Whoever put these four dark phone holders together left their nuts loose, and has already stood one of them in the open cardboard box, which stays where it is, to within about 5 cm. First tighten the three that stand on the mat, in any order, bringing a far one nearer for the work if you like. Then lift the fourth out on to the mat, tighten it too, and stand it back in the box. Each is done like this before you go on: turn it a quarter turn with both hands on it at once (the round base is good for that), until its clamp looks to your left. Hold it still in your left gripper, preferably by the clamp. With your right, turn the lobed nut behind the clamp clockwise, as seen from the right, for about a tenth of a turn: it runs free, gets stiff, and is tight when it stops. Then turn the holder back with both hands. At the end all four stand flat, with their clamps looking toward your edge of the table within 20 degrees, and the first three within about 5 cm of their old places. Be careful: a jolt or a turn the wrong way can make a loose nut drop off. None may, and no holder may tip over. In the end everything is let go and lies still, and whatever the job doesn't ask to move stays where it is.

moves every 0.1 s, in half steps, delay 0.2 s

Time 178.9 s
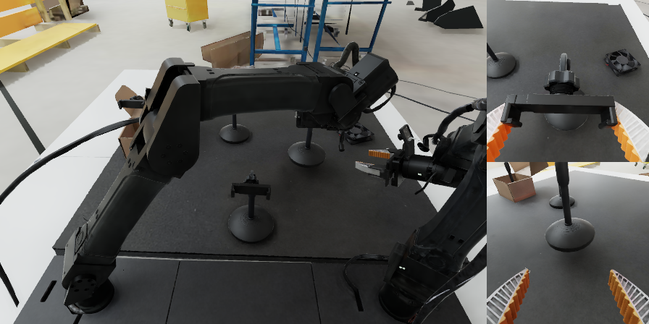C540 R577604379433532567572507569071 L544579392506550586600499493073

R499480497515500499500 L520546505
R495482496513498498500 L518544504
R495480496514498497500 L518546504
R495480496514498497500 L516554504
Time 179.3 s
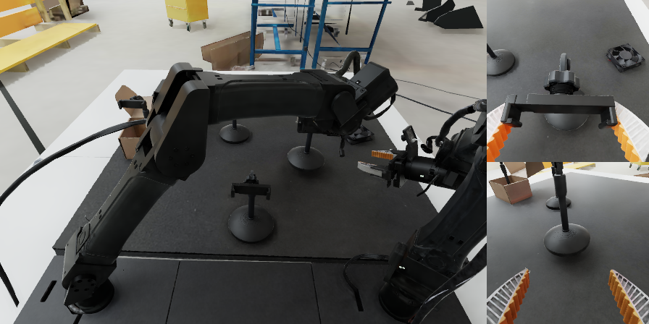C540 R578604379434531569574507567071 L545582392505551586600501493073

R495480496514498497500 L514562503499498504490
R496484499511498498500 L511566500498498506490
R498490499509498499500 L510560501498498506490
R500496500 L512554502
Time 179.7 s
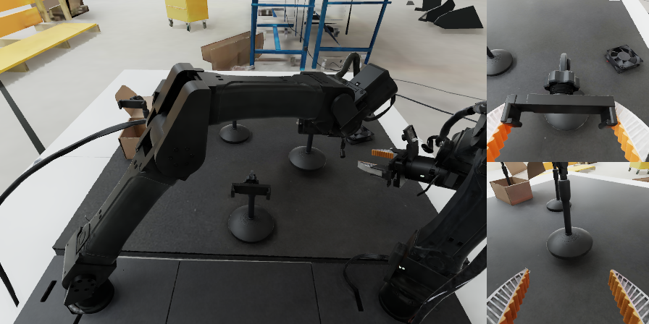C540 R577603378434530569574504568071 L546583392506551586600500493073

L512548502
L512548502
L512548502
L512548502
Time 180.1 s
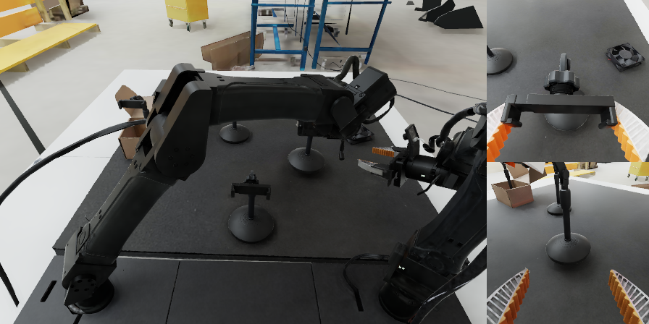C540 R577601379434528570573502568071 L546584392506551586600500493073

L510544501
L504526499
L502504501
L499504502
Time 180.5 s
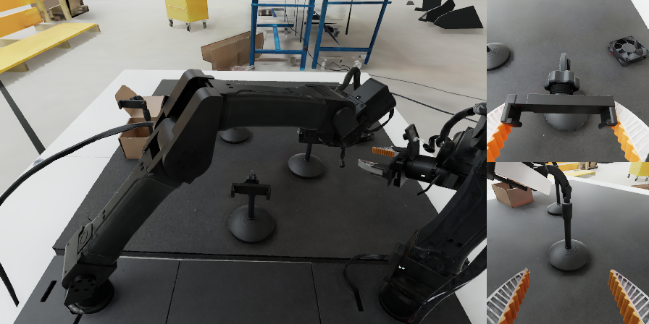C540 R577601379434528570573502568071 L547590392504551586600502494073

hold
L499504502
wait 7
L499502502499500502514
hold
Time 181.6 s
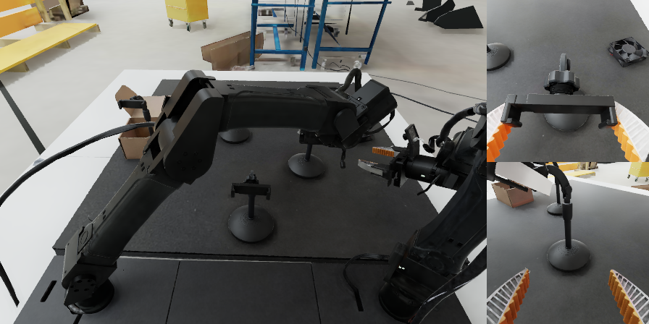C540 R577601379434528570573502568071 L547590392504551586600502494073

hold
L497508497496502505489
L497510497496502505489
L497510497496502505494
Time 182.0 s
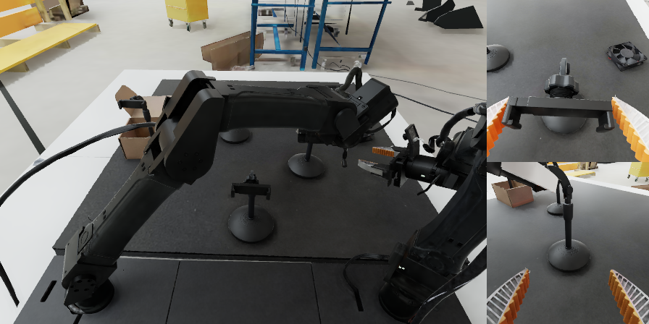C540 R577601379434528570573502568071 L548589393504549587600500495083

L497510497496502505500
L497510497496502505500
L497510497496502505500
L498508495496502505500
L498506495496502505500
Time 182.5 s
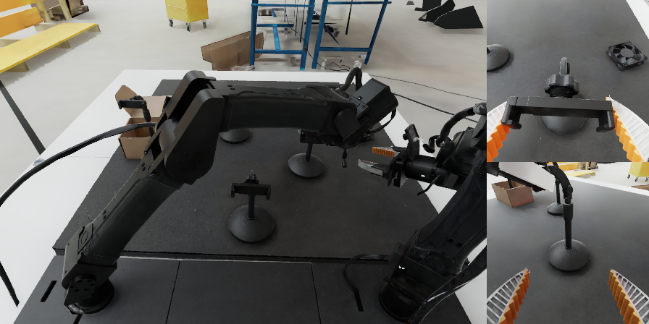C540 R577601379434528570573502568071 L548589393504550587600500495075

L499504497
hold
hold
L499504497499502502515
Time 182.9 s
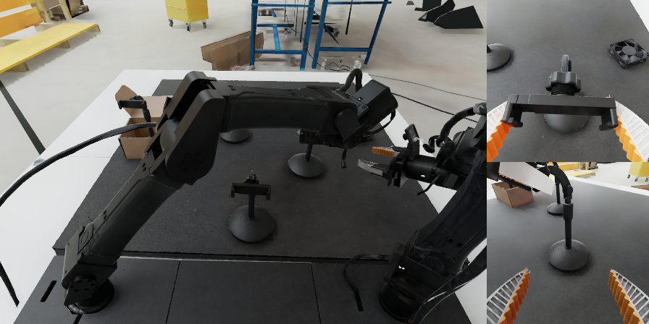C540 R577601379434528570573502568071 L547589392503550586600502495075

L499504497499502502515
L496486494499502504508
R500502500497500501500 L493470491
R494490506496498501500 L490440499
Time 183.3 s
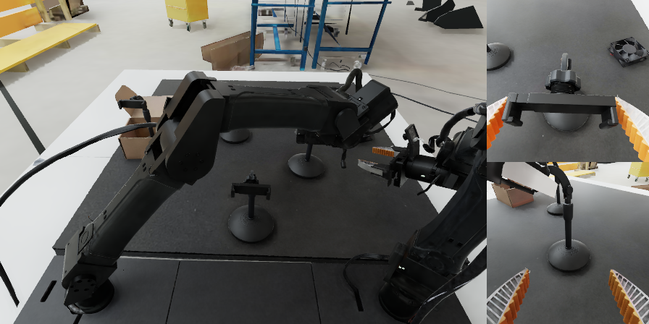C540 R577601379434528570573502568071 L547590392504551586600502495089

R485478512491496501500 L492416506
R487476512491496501500 L491424507500502500500
R480456520492494497500 L480458531497502501500
R474440525493494495500 L468500554495504507500
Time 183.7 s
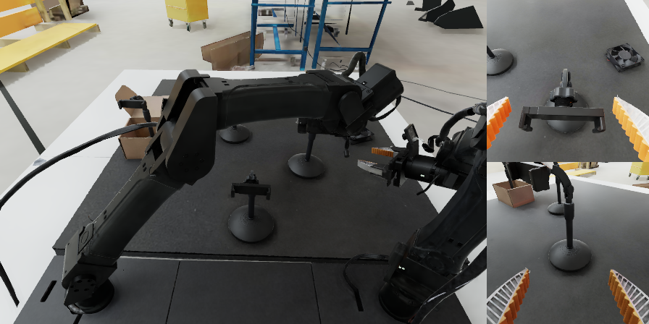C540 R576601379433528569572503569071 L548580392505551586600500494089

R466430528491492495500 L457506578496502505500
R458424528491490495500 L446500587497500501500
R453428526489490496500 L446484579
R445430523487490495500 L450470569501504490500
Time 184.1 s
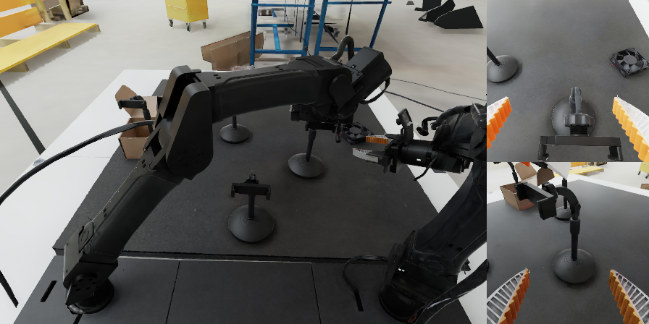C540 R572593382430531565568502573071 L542580400503554584600504494089

R463450514489494496500 L468454542504504489500
R459452515491494495500 L454452541505502491500
R450452514491492495500 L443452541505502491500
R434442519493486491500 L429450545506502489500
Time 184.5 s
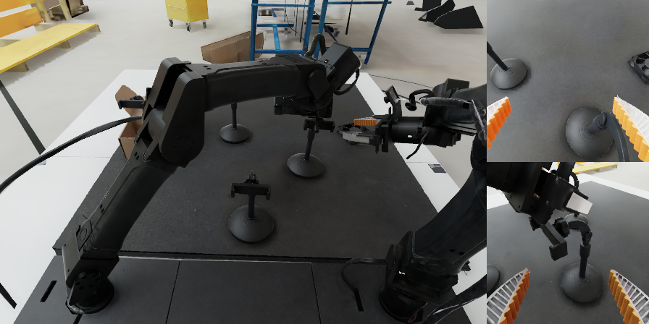C540 R564585386426534558563503578071 L535583410501557582600505495089

R454448515496492492500 L447448536506502489500
R452456515496492492500 L447442536509502486500
R440468513494492492500 L445438534510504484500
R422462517497486490500 L432440535510504484500
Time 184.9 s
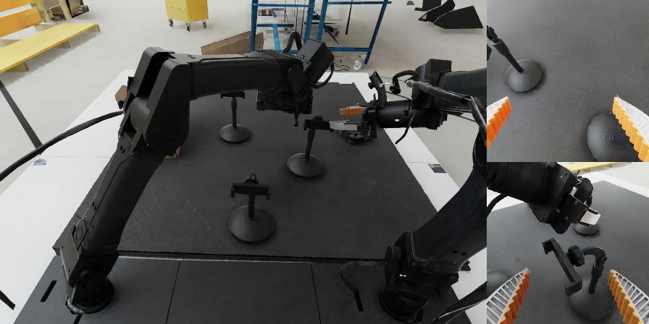C540 R555579388423537551556503583071 L524584417498559580600507497089

R445468517499492491500 L451434529512502483500
R450478520499492491500 L447432534512502483500
R441492523497492490500 L444438531512502485500
R421496525497486490500 L430444530509504486500
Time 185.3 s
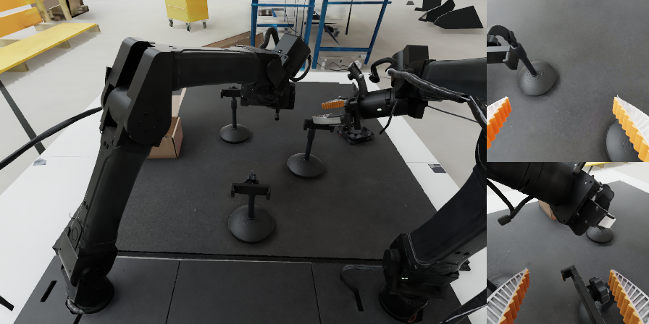C540 R544575388420541544549502587071 L513584421498561579600507497089

R443496524498490493500 L446442525511502487500
R448500528501492492500 L448438526514502486500
R439504529503492491500 L453440524514502486500
R422508527503488491500 L446444521513502488500
